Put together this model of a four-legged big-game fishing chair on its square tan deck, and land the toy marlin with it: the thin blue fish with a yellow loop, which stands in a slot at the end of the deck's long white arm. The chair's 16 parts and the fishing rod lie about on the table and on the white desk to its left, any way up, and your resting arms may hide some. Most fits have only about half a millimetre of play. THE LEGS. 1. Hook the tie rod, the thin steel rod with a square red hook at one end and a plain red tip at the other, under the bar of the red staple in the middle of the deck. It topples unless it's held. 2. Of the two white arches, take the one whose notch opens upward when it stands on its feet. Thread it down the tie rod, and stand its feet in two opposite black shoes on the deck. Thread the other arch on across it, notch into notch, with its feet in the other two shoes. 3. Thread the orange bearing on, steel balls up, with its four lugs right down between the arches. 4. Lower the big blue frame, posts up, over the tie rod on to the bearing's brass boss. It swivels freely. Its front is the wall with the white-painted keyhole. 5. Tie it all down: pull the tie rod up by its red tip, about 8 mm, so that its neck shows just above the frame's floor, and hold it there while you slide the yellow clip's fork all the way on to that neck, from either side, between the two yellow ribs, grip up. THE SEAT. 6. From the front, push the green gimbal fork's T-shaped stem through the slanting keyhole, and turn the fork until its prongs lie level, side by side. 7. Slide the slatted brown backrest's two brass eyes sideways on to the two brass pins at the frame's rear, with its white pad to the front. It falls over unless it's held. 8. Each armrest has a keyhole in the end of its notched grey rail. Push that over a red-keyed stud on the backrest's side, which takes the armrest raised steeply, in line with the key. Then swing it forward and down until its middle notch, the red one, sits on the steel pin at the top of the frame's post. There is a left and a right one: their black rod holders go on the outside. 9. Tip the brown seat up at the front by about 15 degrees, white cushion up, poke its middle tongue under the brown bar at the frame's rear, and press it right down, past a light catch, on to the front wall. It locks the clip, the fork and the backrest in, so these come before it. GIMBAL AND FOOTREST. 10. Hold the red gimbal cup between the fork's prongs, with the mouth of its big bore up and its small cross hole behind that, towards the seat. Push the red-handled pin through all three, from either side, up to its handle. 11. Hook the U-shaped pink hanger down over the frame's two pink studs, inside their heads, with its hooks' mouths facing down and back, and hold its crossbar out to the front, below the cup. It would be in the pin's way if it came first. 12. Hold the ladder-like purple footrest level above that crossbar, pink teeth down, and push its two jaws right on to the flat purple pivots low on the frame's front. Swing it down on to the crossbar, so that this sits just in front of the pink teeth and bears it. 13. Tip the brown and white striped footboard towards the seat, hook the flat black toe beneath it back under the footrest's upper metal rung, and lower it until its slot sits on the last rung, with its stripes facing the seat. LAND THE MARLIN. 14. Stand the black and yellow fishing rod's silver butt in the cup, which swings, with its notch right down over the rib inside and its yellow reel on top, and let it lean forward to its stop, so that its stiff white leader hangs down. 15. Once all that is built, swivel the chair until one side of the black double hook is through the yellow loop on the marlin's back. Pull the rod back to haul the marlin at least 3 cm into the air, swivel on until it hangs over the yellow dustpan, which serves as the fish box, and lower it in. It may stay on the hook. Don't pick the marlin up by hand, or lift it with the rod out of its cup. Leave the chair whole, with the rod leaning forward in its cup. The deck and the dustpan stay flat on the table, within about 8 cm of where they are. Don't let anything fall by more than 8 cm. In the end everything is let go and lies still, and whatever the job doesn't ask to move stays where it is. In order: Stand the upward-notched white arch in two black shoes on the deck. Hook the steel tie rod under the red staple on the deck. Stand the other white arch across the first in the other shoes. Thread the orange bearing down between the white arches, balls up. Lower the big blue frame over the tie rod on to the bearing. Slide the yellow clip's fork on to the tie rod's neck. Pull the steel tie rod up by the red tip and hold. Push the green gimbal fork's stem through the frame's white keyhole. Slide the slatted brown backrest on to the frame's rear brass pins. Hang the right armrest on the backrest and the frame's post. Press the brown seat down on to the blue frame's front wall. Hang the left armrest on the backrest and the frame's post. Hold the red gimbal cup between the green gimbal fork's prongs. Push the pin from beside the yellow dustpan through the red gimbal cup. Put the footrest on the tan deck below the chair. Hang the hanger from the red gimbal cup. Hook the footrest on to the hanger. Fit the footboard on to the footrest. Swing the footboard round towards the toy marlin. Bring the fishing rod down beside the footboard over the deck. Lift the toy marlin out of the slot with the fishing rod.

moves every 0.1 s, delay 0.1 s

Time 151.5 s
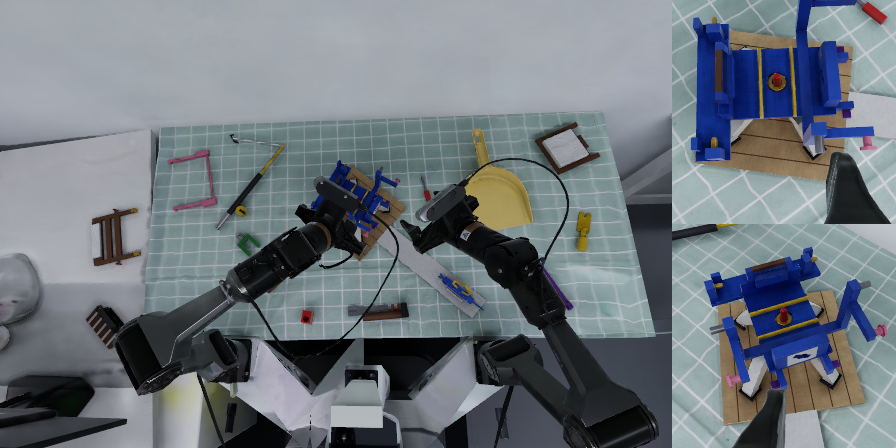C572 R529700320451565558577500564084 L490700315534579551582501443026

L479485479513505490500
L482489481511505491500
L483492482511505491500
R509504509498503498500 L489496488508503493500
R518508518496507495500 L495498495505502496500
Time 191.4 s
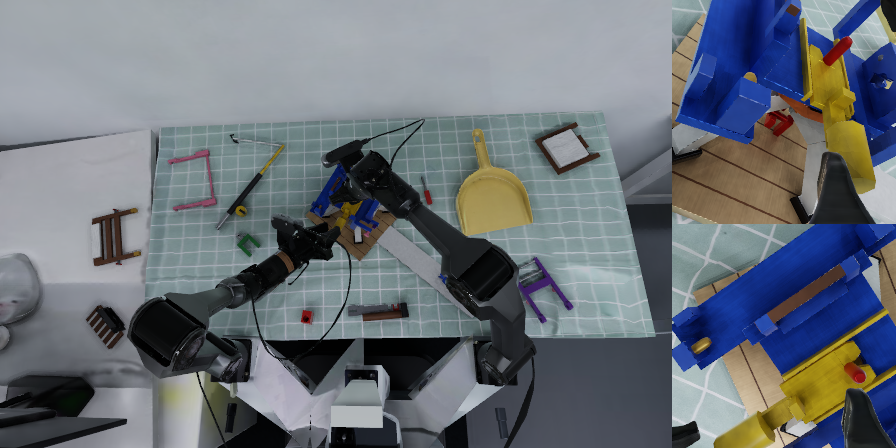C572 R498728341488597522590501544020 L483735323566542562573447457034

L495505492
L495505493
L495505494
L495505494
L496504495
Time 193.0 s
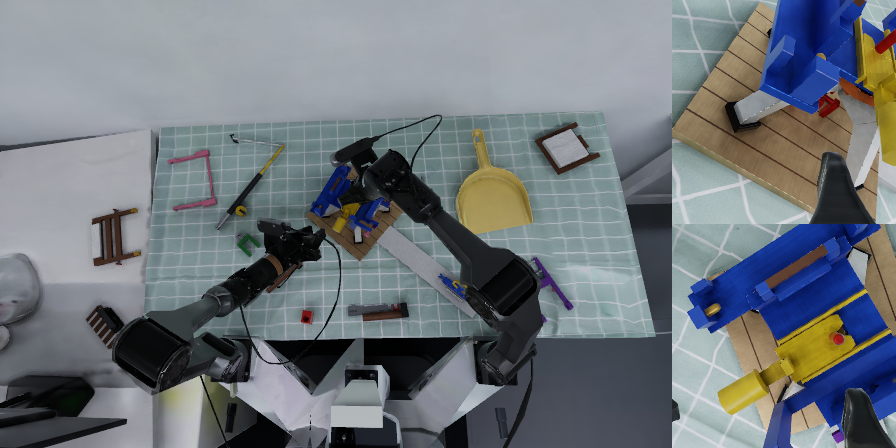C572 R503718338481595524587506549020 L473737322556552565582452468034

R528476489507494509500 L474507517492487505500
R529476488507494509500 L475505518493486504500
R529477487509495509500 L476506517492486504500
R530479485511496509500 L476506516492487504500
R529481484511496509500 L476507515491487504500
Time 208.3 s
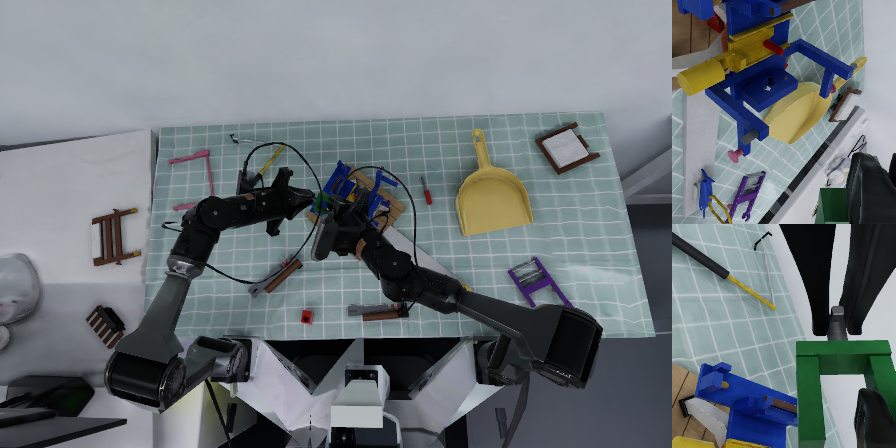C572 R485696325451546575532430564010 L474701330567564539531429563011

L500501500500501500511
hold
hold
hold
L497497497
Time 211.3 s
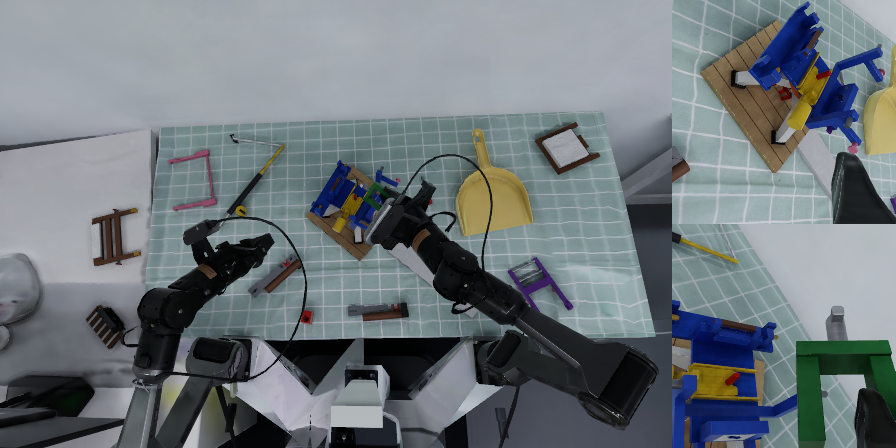C572 R515692326458547578555445563010 L454694304548561563578438502021

R522516497502496507492 L499505492510508509500
R522521497503496507492 L500505491510508509500
R514525500506494505492 L501505489511510509500
R506528504508492502492 L503506488511511509500
R501526506510491501492 L503506489511510508500
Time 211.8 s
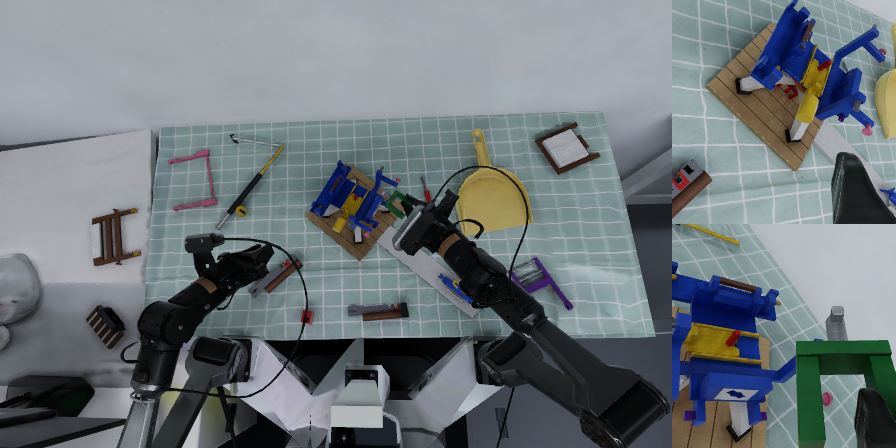C572 R524703326452544576555447565010 L454695300549559564584448484021

R498530507511491498492 L506506488510511507500
R499531508511493497492 L506506489509512507500
R499530507510494497492 L507506489508512506500
R499519505508495498492 L505504492506508504500
R500514504507496499492 L506505492504507503500
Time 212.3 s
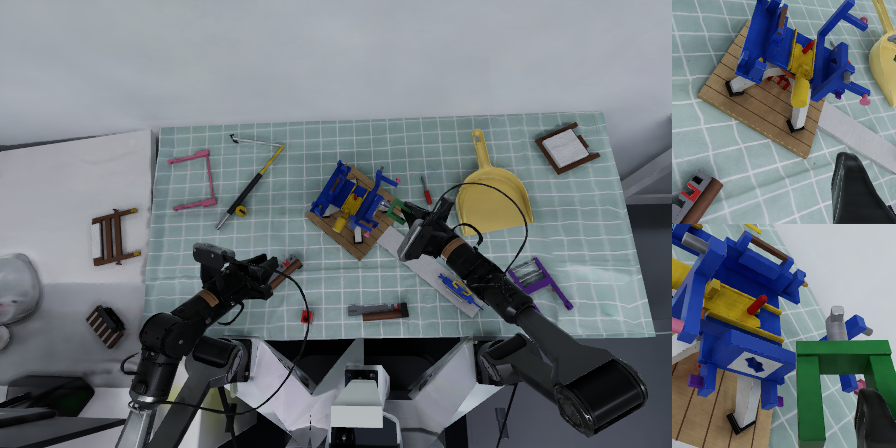C572 R524718328446539575544437564010 L457697295555556562584458465021

R500512502507497499492 L506506492503507502500
R500513501507497498492 L505505494503506502500
R501511501506498499492 L503504495503505502500
R501508502505499500492 L504503495502504501500
R501506502504499500492 L504504495502504501500
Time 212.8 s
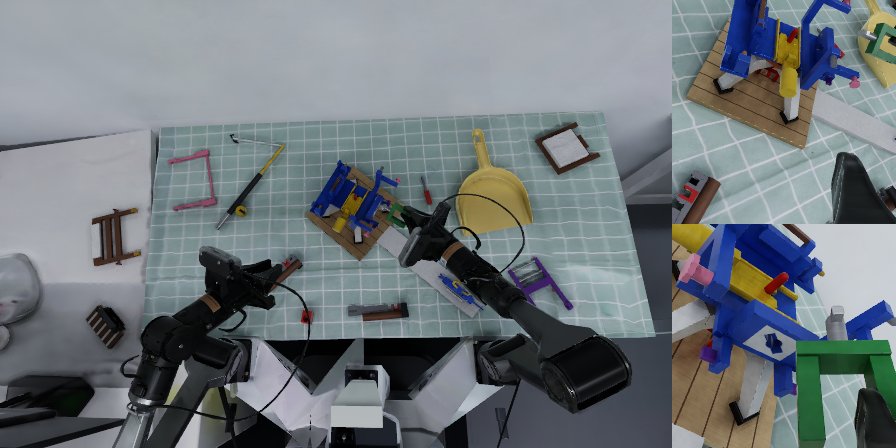C572 R524724328445536575539431562010 L458698292558556560582462457021

R501506502504499500492 L504504495501504501500
R501506501503499500492 L502504497501503501500
R501506501503499500492 L501503498502503502500
R501503501 L501503498502502501500
L501504498
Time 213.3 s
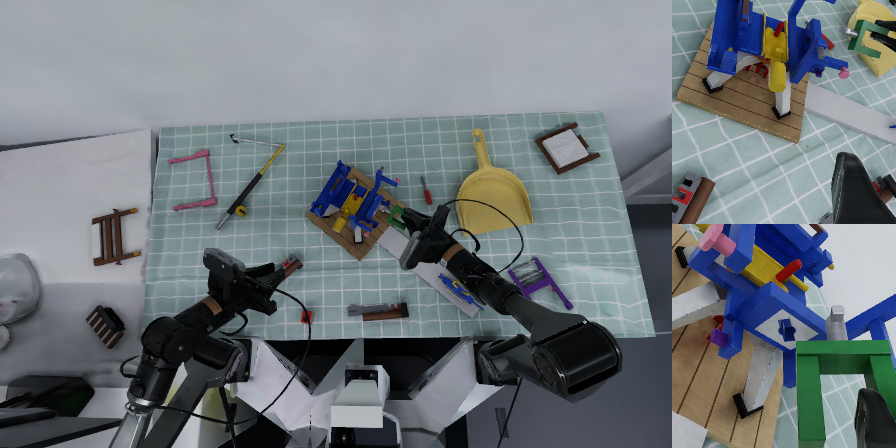C572 R525727328444535575536429560010 L460698291560555558580464452021

L500504499
L500503500
L499502501
L499502501
L499502501
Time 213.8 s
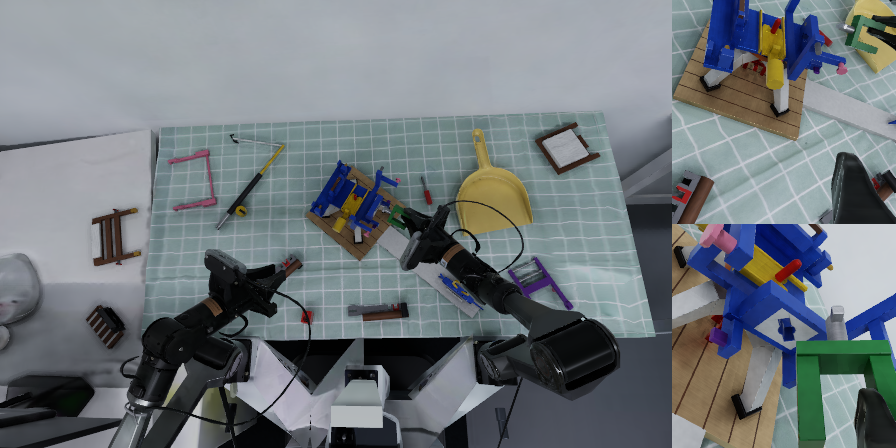C572 R525727328444534575537429560010 L460699290561556557579464451021

hold
hold
R504514498505499496492 L507502492501508502500
R509528496510498493492 L513505483503515505500
R504528499512498491492 L519508477503522507500
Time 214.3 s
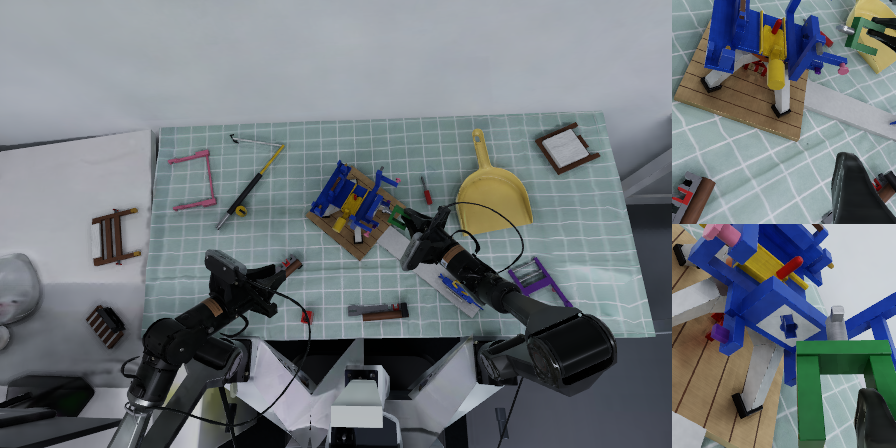C572 R526731327444533576534426558010 L461699289562555555577466446021

R495519504511499493492 L522510474502524508500
R493507505508500496492 L523512481500523511500
R494501503504500499492 L524513488499521514500
R496497501 L525506508501511516500
R496497500 L526497525505502515500
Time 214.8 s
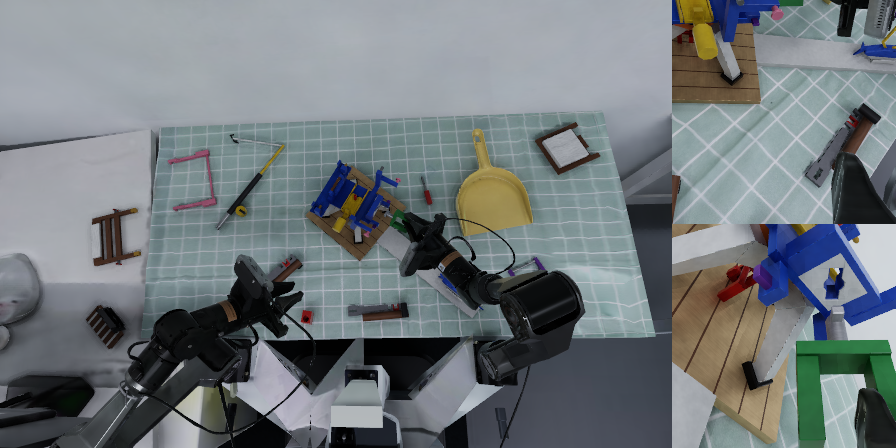C572 R526737329447530579529419551010 L469704281568564536562476425021

R495498500 L523493531506497512500
R495498500 L523489534508494507500
R496498500 L525487534509493504500
R498498501 L527484536510492502500
R499498501 L528482535511492501500
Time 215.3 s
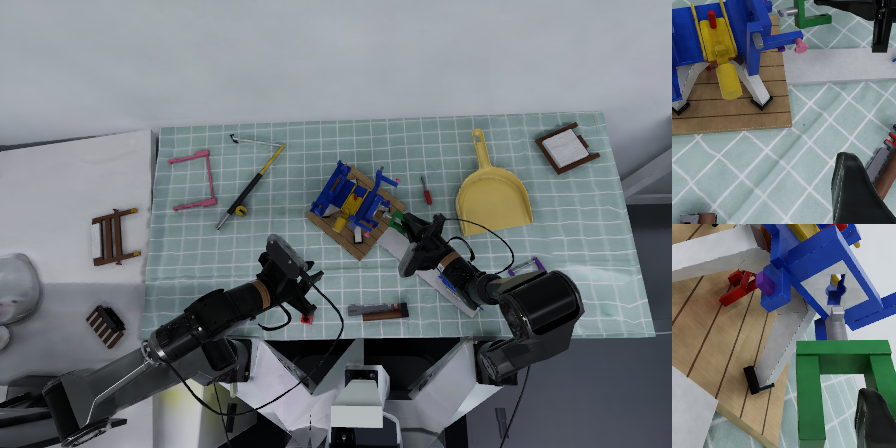C572 R525736328446530579529419551010 L480702294556569546568493427021

R499498501 L529481532511493499500
L519487521507497498500
L509493511502501497500
L500497504500503497500
L496499503499504497500
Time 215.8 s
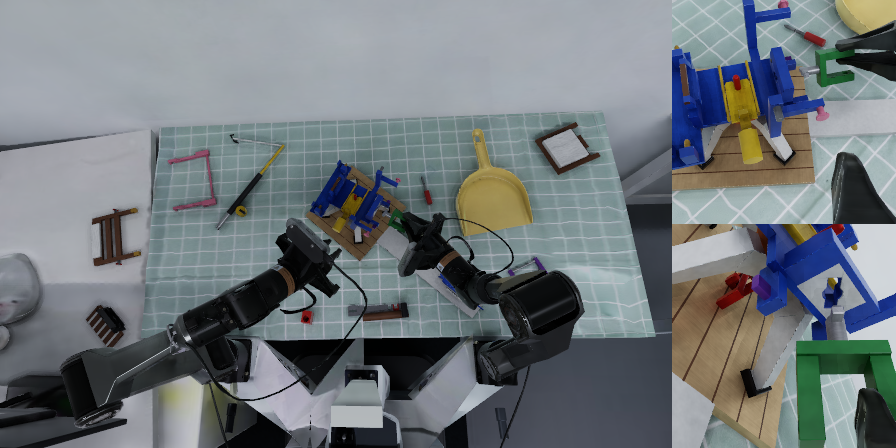C572 R525736329446529579529419550010 L487699302555565553570498429021

L492499503499504496500
L488500503499504496500
L483500504501503495500
L480500505502502494500
L475501506504501494500
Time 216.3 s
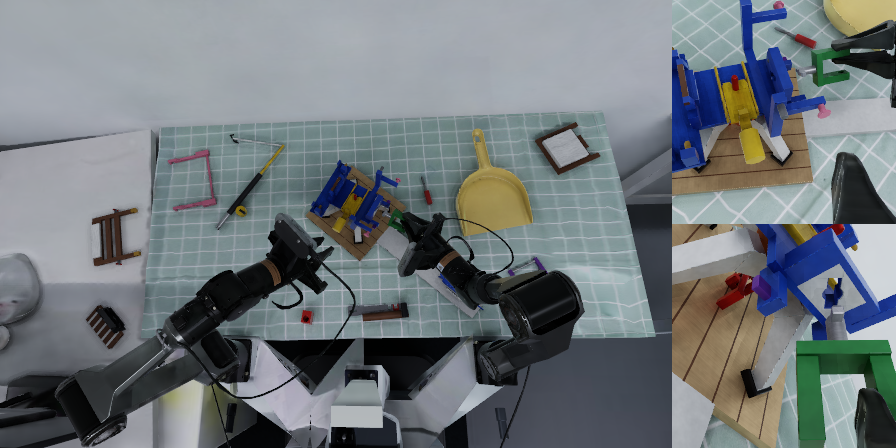C572 R525736329446529579529419550010 L481699303561562550567494426021

L472502506504500495500
L471504502505499495500
L471506498505499496500
L474509490505502496500
L480509485505503496500
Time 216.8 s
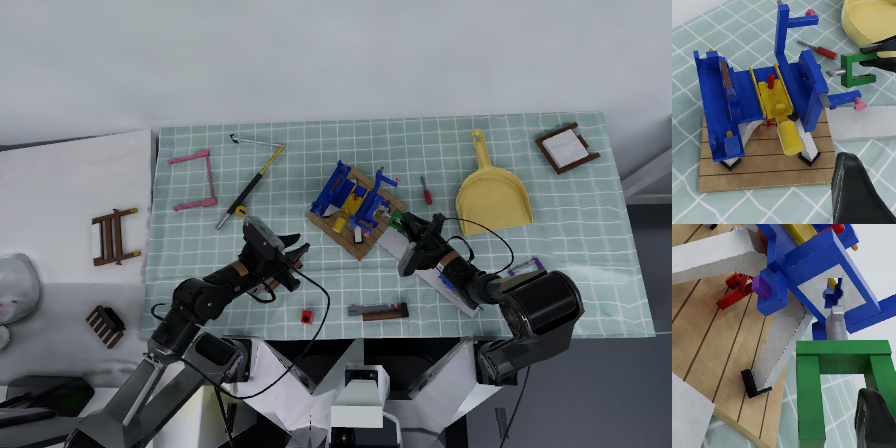C572 R525736329446529579529419550010 L468701305563553556569495427021

L489506486504504497500
L496504485505505496500
L499502484505506496500
L501502484505506496500
L502501486504506496500
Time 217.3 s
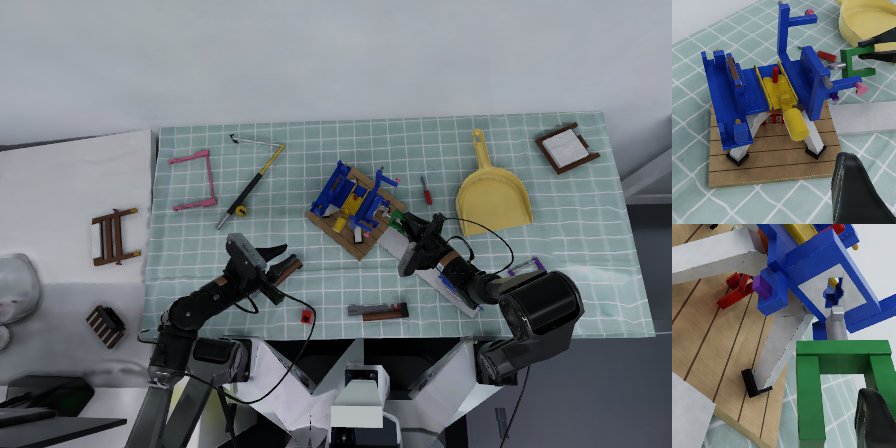C572 R525736329446529579529419551010 L464703299568546557565498424021

L504500488504505496500
L505499488504506496500
L506498487504506496500
L506498487504506496500
L506498489504505496500
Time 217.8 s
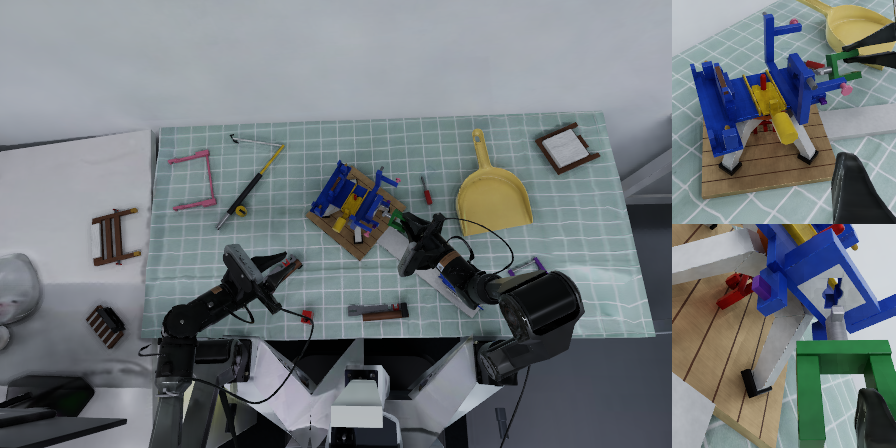C572 R525736329446529579529419550010 L464704296571541557563501422021

L505497493502504497500
L505497496501503498500
L504497497500502498500
L503497498
L503497497
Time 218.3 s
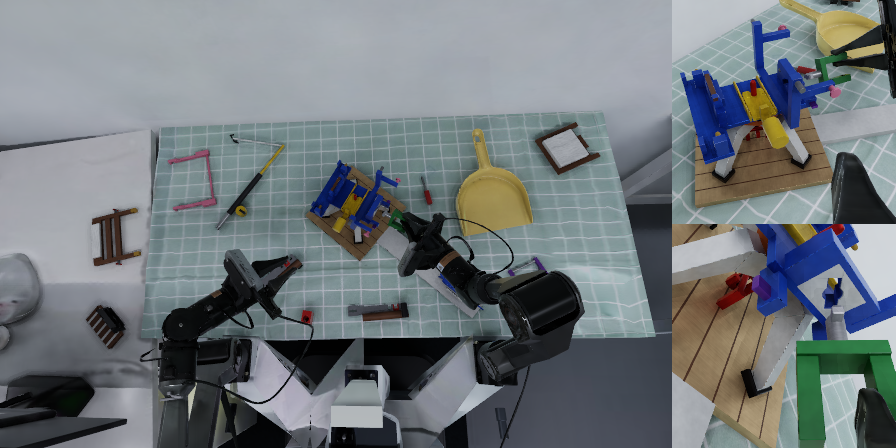C572 R525736329446529579529419550010 L465704295573538556560502420021

L502498498
L502498498
L501499499
hold
hold
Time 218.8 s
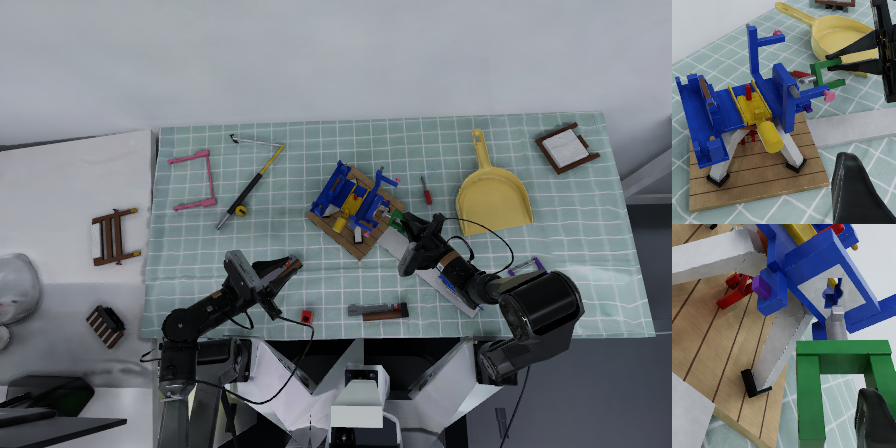C572 R525736329446529579529419550010 L465703294574537556560501420021

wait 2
R498500502
R495500503
R494500503501500500492
R494500504
R494501505
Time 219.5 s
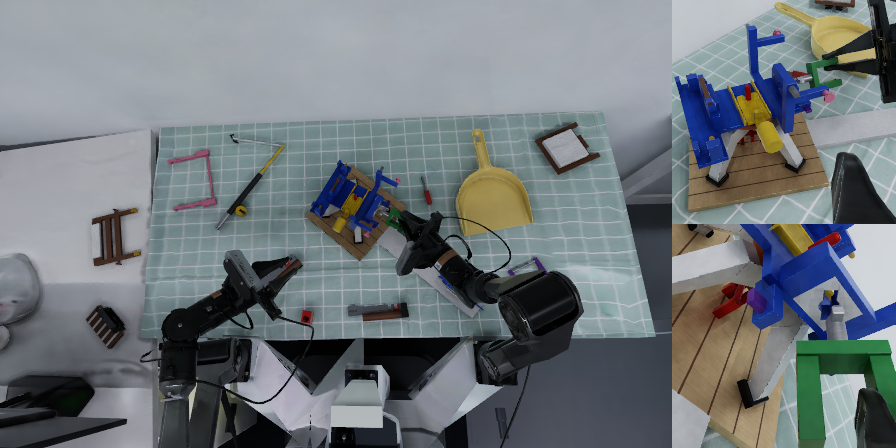C572 R523735329445528579530418550010 L465703294574537556560501420021

R495503504
R498505503
R500506501
R501507500
R501507500
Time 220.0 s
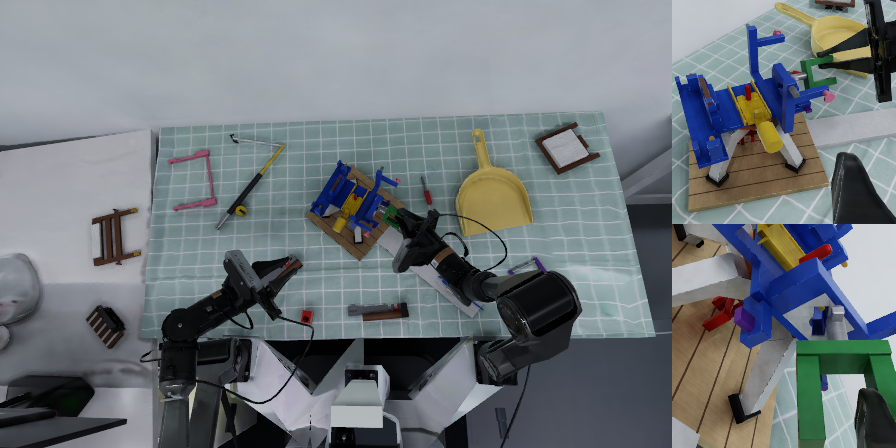C572 R522734331445527579531418549010 L465703294574537556560501420021

R501506500
R500505500
R500503500
hold
hold
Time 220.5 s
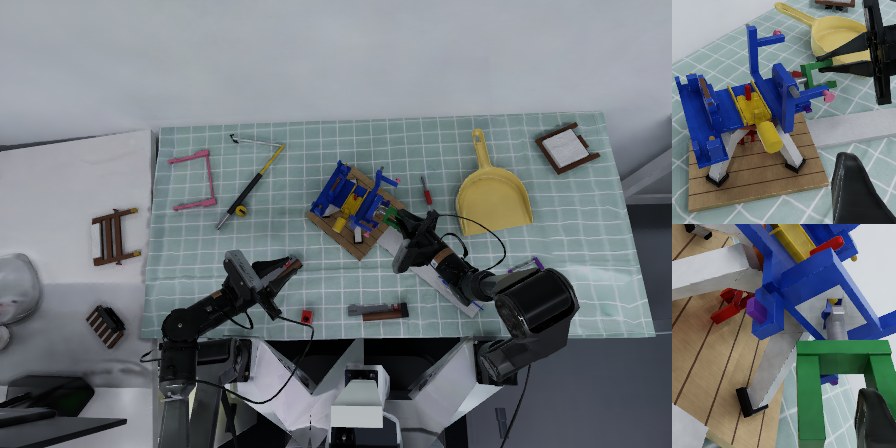C572 R522736330446529579529418550010 L465703294574537556560501420021

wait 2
R499499501
R498499501501501500492
R498500502500501501492
R498500502498501501492
R498498502500500501492
R499498501501500500492
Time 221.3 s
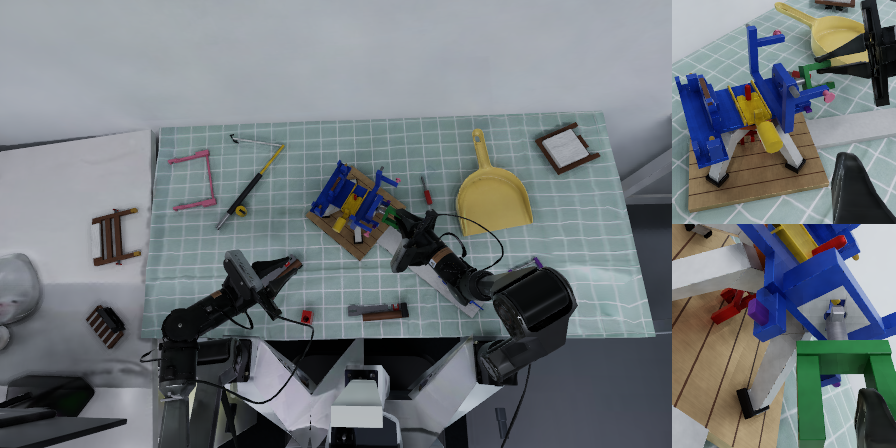C572 R521736331446529579529418550010 L465703294574537556560501420021

R499498501503500499492
R499499500504500499492
R499499501501500501492
R499499500497500503492
R499499500497500502492
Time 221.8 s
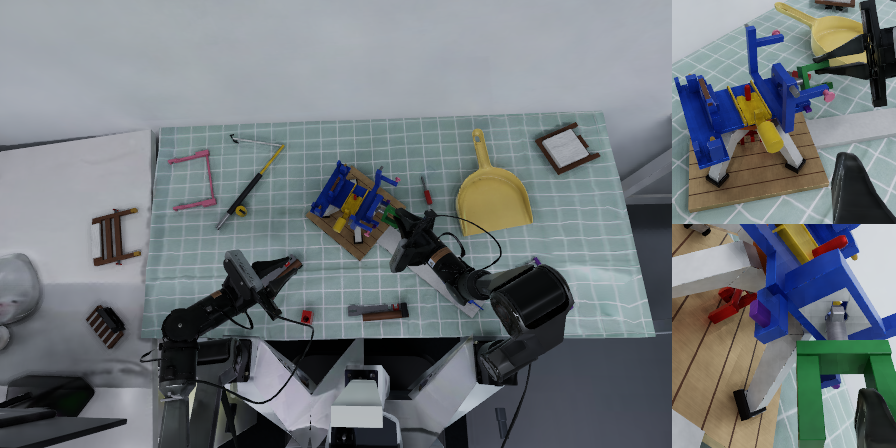C572 R521736331447528580529417548010 L465703294574537556560501420021

R499499499
R498498498501499499492
R498497499504500498492
R499497500502500499492
R499497500499499501492
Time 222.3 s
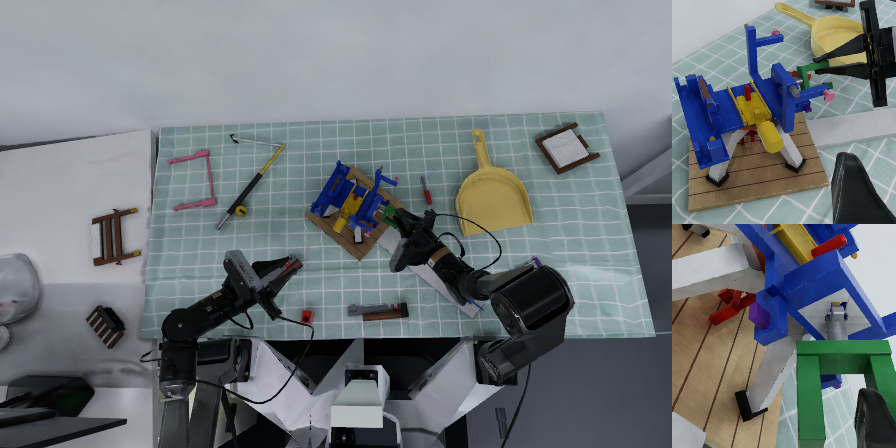C572 R521736331447528580528417548010 L465703294574537556560501420021

R500499501497500503492
R499499501497500503492
R499499500500499500492
R499499500503499498492
R499499500503499499492
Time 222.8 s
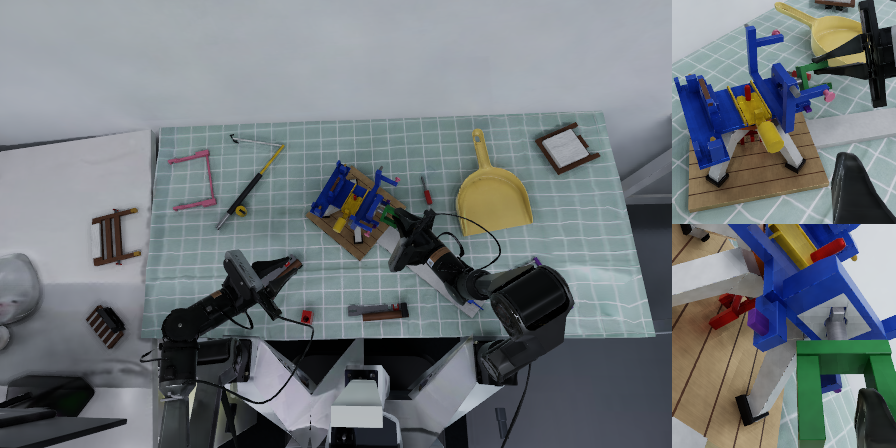C572 R520736331447528580530418549010 L465703294574537556560501420021

R498499501501500500492
R497499501
R497499502
R497499502
R498499501
